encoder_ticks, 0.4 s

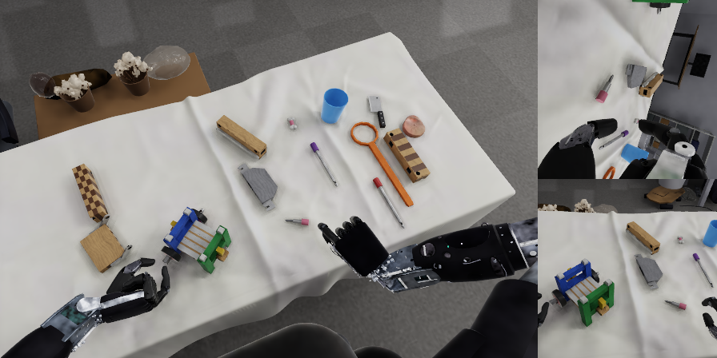R joints -44 -74 89 -121 17 50 -54, 286 -203 80, 86 24 -45, 38 29 88, 22, tips 28 20 143, 16 64 141, 2 26 75, -14 30 76, -32 34 79. L joints -52 65 -75 -94 -116 18 41, 358 134 50, 61 -72 -34, -77 -64 -3, 20, tips -15 26 140, -5 71 136, 6 33 70, 22 35 69, 39 39 69. Camera 125 -7 764, 41 -18 -89, -39 -92 1
1552,1202,3057,667,2247,2615,1430,22,28,20,143,16,64,141,2,26,75,-14,30,76,-32,34,79,1459,2787,1191,984,726,2251,2519,20,-15,26,140,-5,71,136,6,33,70,22,35,69,39,39,69

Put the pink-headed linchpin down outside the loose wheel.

1520,1194,3102,798,2590,2527,1429,29,28,20,143,16,64,141,2,26,75,-14,30,76,-32,34,79,1459,2787,1191,984,726,2251,2519,26,-15,27,139,-5,70,136,6,33,70,22,35,69,39,39,69
